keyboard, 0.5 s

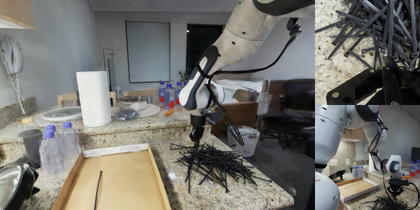R 192 394 699, 0 100 0, -61 0 -79, 4. Camera 426, 0 25 97, 100 2 0

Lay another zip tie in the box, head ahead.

> a1 r50 w1 q13 x3
